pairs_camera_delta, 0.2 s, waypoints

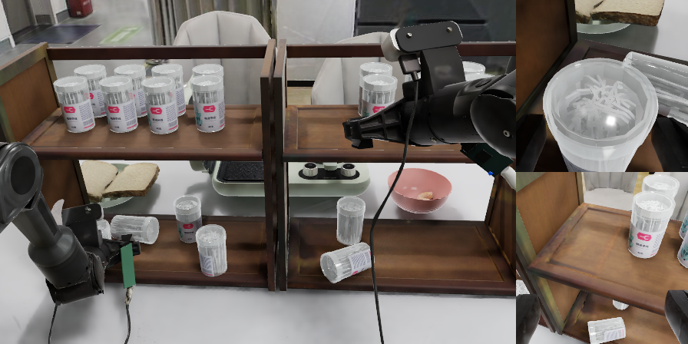R 162 -63 591, -23 -5 97, 96 -18 22, 83. L -290 135 879, -18 -6 98, 98 -14 17, 68. Camera 604, -3 -86 -50

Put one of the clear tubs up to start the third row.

R: position x=+0 y=+0 z=+0 grip=+1 | L: position x=-1 y=-4 z=-2 rotation rx=+0.5 ry=+0.0 rz=+0.0 grip=-27
